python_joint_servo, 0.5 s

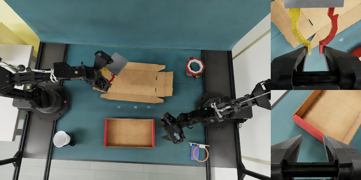R joints 20 -16 56 49 11 -64, -143 -157 101, -36 58 -73, 80 60 9, 38. L joints 14 -12 26 4 65 -44, 93 157 176, 12 -18 -98, -55 -83 9, 27. Camera -151 -23 1026, 24 1 -97, 5 -100 0
right.servo_j([0.353, -0.278, 0.979, 0.856, 0.190, -1.118])
right.gripper.move(0.038)
left.servo_j([0.247, -0.215, 0.450, 0.073, 1.131, -0.770])
left.gripper.move(0.027)

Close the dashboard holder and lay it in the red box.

right.servo_j([0.515, -0.299, 1.091, 0.925, -0.110, -0.873])
right.gripper.move(0.043)
left.servo_j([0.061, -0.097, 0.323, 0.061, 1.142, -0.674])
left.gripper.move(0.000)
